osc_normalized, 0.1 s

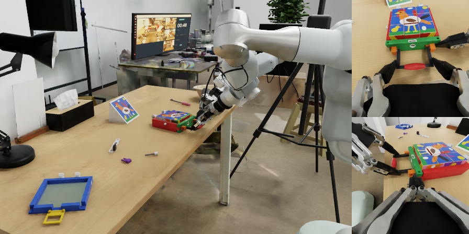R 570 -71 22, 26 83 -49, 95 -31 0, 0. L 542 -1 17, 68 -10 -73, -14 -99 1, 87. Camera 121 1120 484, 40 -86 -33, -91 -42 0

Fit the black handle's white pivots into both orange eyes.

[0.006, 0.001, -0.001, 0.000, 0.000, 0.000, 1.00, 0.005, -0.002, 0.003, 0.001, 0.000, 0.004, -0.55]
